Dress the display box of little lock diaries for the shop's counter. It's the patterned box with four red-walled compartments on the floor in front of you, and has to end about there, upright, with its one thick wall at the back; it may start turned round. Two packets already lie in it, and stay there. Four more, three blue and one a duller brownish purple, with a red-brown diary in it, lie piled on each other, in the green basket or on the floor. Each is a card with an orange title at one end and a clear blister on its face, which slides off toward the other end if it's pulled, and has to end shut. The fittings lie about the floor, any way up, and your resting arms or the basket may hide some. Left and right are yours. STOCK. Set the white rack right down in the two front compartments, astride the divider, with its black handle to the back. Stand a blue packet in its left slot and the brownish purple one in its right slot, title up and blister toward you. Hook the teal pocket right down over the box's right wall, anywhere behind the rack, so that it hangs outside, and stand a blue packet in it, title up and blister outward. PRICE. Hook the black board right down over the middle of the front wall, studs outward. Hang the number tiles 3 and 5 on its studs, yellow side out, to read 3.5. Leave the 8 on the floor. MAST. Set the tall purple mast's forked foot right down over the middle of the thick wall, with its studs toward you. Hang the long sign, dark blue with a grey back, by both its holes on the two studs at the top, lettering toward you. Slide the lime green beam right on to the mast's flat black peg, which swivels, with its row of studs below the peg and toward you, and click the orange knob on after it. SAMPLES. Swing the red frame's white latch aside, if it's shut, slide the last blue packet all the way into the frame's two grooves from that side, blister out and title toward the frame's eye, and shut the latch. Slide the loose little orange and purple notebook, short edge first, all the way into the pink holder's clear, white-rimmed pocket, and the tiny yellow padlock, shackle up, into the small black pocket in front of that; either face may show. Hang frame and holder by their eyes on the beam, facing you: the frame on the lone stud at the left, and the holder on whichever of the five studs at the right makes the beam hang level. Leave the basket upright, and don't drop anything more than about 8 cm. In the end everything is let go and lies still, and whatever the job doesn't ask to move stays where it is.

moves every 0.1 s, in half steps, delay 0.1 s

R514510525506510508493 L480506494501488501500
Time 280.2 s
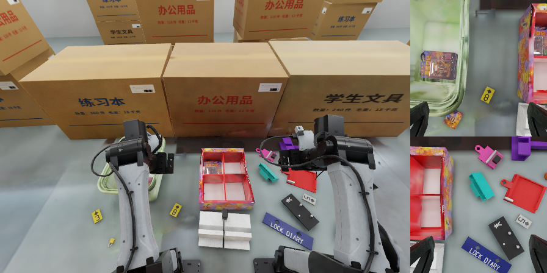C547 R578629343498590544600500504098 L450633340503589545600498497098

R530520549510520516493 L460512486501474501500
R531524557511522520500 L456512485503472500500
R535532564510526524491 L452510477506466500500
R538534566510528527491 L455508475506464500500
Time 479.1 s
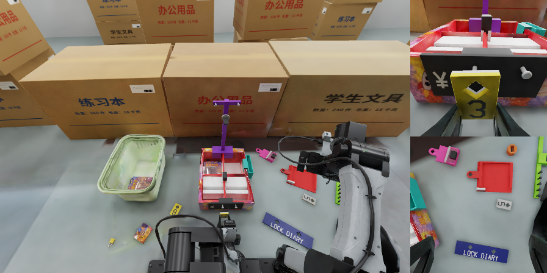C547 R596632337514591540594500466098 L513689315503515599600501497033

L517500508496502479490
L521502507496502479490
L516504510496504487490
L507506513494504494490
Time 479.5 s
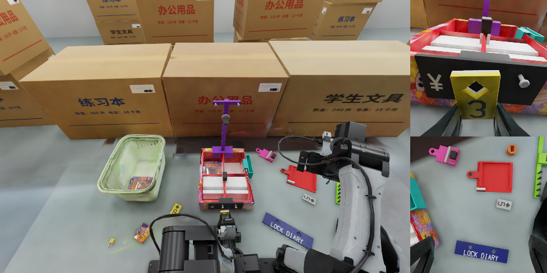C547 R596632337514591540594500466098 L514689317503514599600494497033

L503506514494506500490
L509504514493506501490
L509506511492506503490
L510506510493506504490
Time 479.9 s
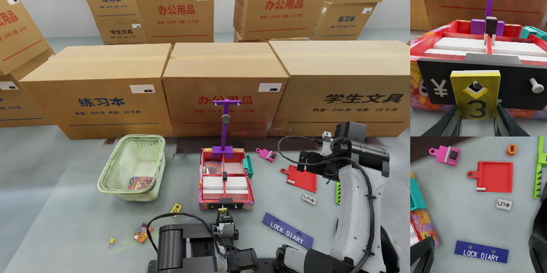C547 R596632337514591540594500466098 L511689319502514599600500498033

L510506510493508501490
L508506508493508499490
L510508510494508497490
L514508508494506497490
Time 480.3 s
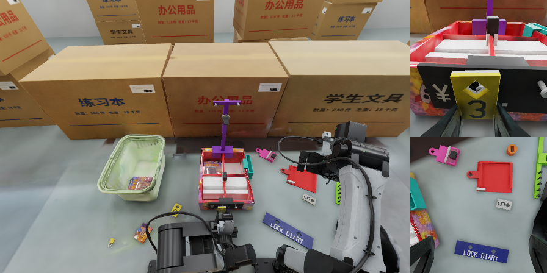C547 R596632337514591540594500466098 L510689321501515599600504498033

L514512506494506497490
L513516507494506494490
L511518506494506494490
L511520506494506494490
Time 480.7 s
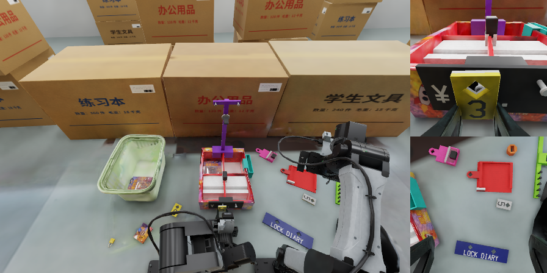C547 R596632337514591540594500466098 L511689322501514599600505498033

L510520504493506496490
L507524504493506499490
L506522503493506499490
L506520503493506499490
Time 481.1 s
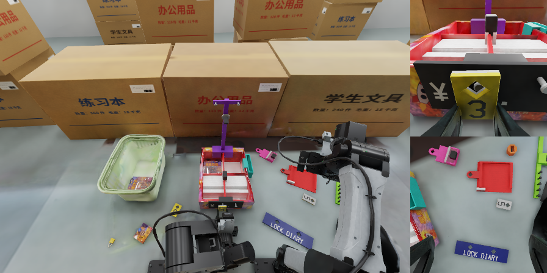C547 R596632337514591540594500466098 L511690322501514599600506498033

L506516503493506496490
L506514503493506496490
L507514501493506496490
L507516501493504496490
